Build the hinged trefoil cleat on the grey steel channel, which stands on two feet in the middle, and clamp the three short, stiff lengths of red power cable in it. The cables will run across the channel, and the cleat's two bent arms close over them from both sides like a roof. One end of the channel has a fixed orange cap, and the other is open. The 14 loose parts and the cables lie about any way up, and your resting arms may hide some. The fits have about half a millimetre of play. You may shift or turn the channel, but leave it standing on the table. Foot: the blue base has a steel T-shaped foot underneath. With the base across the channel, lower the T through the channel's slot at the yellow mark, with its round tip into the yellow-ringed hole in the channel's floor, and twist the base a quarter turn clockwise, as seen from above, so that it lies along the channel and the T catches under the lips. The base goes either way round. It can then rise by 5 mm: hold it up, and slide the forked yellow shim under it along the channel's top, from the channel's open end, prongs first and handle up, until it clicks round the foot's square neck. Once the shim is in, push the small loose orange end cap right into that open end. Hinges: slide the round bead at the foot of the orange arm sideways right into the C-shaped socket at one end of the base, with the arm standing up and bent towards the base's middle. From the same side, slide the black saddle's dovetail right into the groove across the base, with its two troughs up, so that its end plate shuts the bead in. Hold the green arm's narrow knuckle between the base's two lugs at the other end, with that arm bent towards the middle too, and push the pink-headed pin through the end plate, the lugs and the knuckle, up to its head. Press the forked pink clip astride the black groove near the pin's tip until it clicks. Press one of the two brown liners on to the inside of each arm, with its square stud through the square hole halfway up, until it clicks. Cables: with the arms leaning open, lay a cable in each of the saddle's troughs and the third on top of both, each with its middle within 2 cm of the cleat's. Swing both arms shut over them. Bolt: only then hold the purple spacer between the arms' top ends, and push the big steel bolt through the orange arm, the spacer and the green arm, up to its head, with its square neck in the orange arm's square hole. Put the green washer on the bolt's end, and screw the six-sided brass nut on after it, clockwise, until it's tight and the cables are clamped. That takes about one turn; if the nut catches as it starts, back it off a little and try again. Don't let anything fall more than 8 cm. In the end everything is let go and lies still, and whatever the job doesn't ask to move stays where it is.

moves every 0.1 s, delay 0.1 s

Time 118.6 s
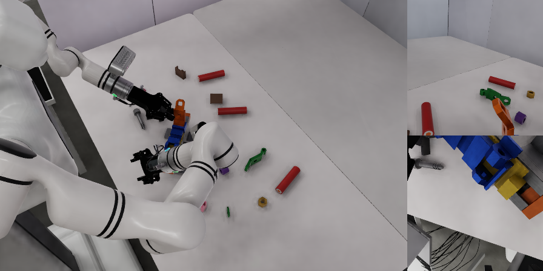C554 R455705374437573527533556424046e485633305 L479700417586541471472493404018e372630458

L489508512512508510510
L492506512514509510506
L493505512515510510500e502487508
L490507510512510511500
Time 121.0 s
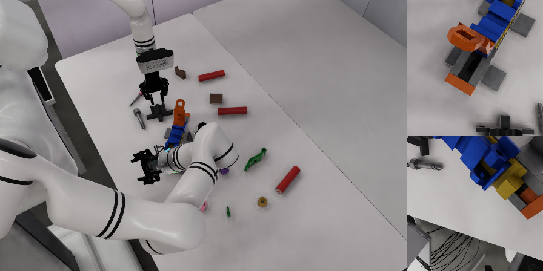C554 R455705374437573527533556424046e485633305 L464714440506598481404501473027e412606459

hold
hold
hold
hold
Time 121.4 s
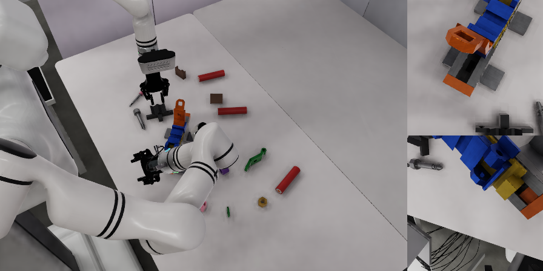C554 R455705374437573527533556424046e485633305 L464714440504598482403500474027e414607458

hold
L500509496500500499500
L502516491
L501521489499501499500
L502520490
L500517492
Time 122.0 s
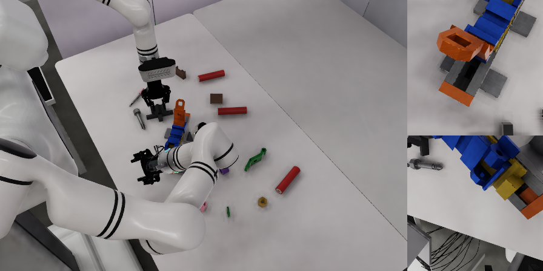C554 R455705374437573527533556424046e485633305 L465720437506598481403501475027e414610456

L501514494
L501512496
L500510497
L500508498
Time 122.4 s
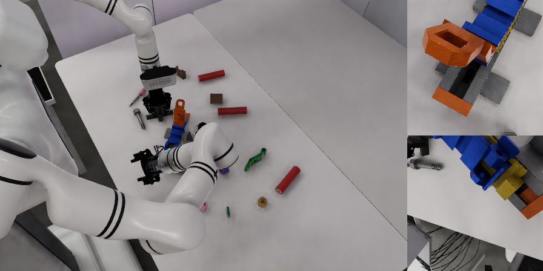C554 R455705374437573527533556424046e485633305 L465725435506598481403501475027e416614454

L500506500
L500506499500500499492
L500507498500500499492e497507499
L499506499500500500495
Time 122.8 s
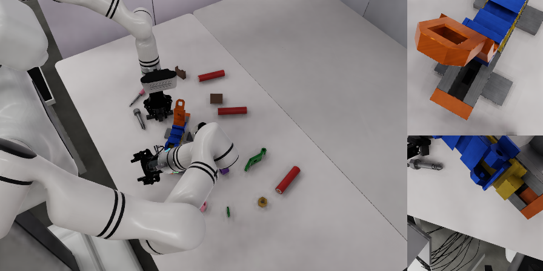C554 R455705374437573527533556424046e485633305 L465727434507598481403502475022e416616453

L499505499500499500493
L499503500500499500494
L499502499500500500489
L500501499500500500492
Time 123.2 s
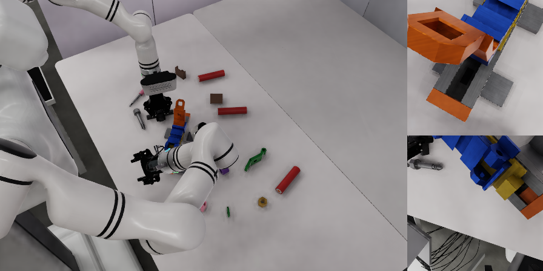C554 R455705374437573527533556424046e485633305 L465729434507598481403502474014e415618452

L500501500500500500493
L500501500500500500493
L500501500500500500493
hold
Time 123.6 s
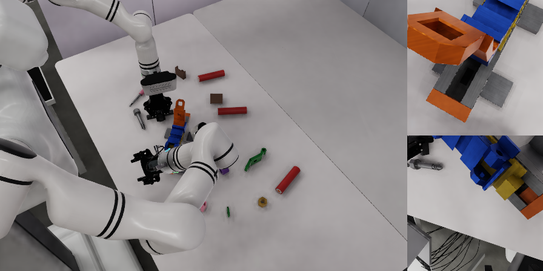C554 R455705374437573527533556424046e485633305 L465729434507598481403502474013e415618452

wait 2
R501503503500503499500 L499493500
R501506505500505499500 L499485500
R501510507499508499500 L496477501501505499490
R500513510499511499500 L493475502502508499490
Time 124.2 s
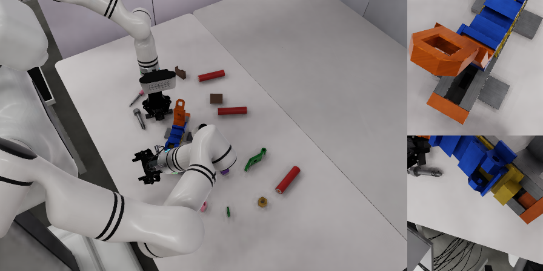C554 R456708376441574531527555421046e484635303 L464724433507598480403502477013e414614455

R499515512500513500500 L491478501503512499490
R500516513500515500500 L491481500504517498490
R500514511500513500500 L492484497503518498490
R499512510501510500500 L493486497503518499490
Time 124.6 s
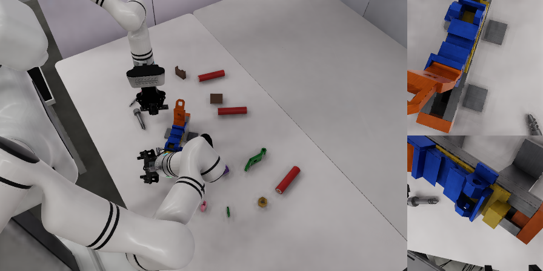C554 R457713381448575541513554417046e480638299 L461717432505598483400504496013e413608458

R499507506501506500500 L494488496503518499490
R498502502 L495489495503518498490e500495502
L495490495503518499490e500497501
L495491494503518499490
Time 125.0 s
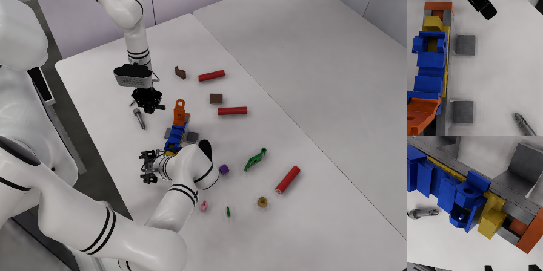C554 R457715382451574545507555417046e477640298 L457712429501599486404505527013e413604459

L497492493503518499490
L497492494502519499490
L497493494502519500490
L497493494502518500490
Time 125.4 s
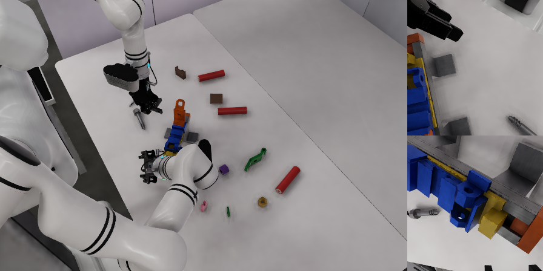C554 R457715383451574545507555417046e477640298 L456709426499599489415505552013e415602458

L499494492502518499490
L498495491502518500490
L499496491502518500490
L499496491501519500490
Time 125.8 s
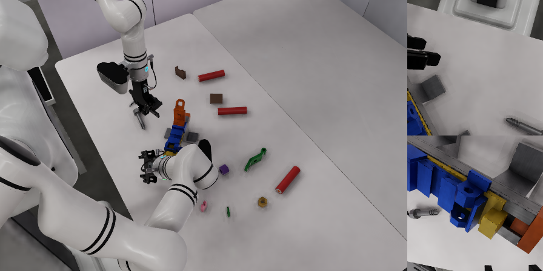C554 R457715383451574545507555417046e477641298 L455707424497600492430504571013e418601456

L499497491501519501490
L499497491501518501490e507504493
L500498490501518500490e507505493
L500499491501518501490
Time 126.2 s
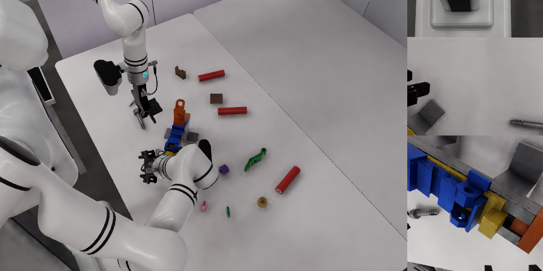C554 R457715383451574545507555417046e477641298 L455706420494600495455502589013e422601453

L501499490501518501490
L502499490501518501490
L502501491501518501490
L503501491500518501490
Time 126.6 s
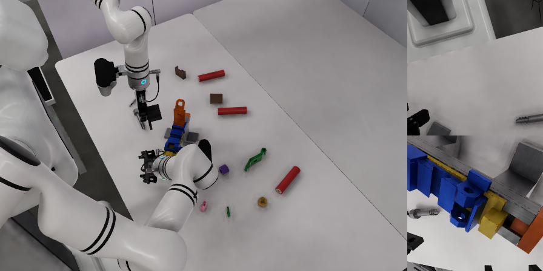C554 R457715383451574545507555417046e477641298 L455705416492600498481500598013e425602449

L503502490500518502490
L504503489500517502490
L505505489500517502490
L505506491500515501490
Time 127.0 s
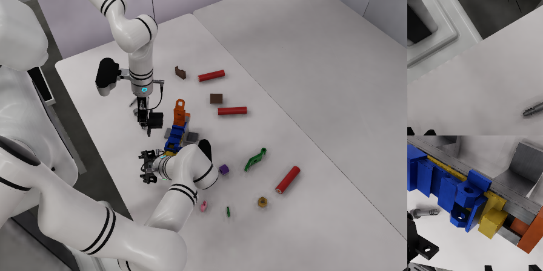C554 R457715383451574545507555417046e477641298 L457707412489599501508500600013e429603444

L503505492500510501490
L503504495500506501490
L504504496500505501490
L504505496500505500490
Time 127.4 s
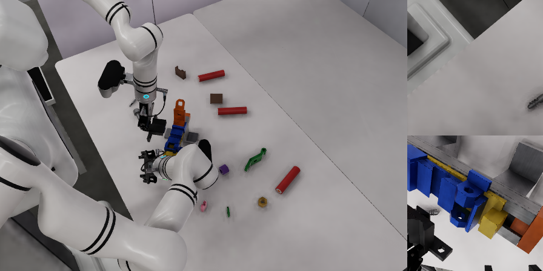C554 R457715383451574545507555417046e477641298 L459709410488599502520500598013e432605439

L504505496500504500490e502509493
L504505497500504500490
L501504498
L500502499
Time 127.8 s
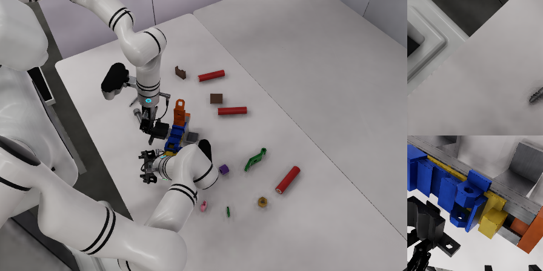C554 R457715383451574545507555417046e477641298 L460710409488599503526501597013e432607437

hold
hold
hold
L503500500501501501490
L506500499
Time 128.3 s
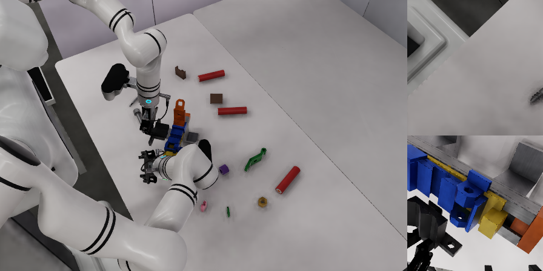C554 R457715383451574545507555417046e477641298 L460710409488599503526500597013e433607437

L506500497500501500490
L504500497
L504499498
L505499497
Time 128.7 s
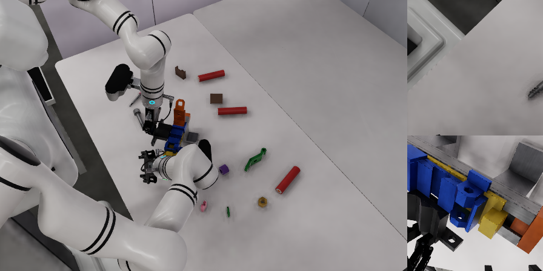C554 R457715383451574545507555417046e477641298 L462711409487599504527500596014e434608434

L506500497
L505500497
L505499497
L505499498
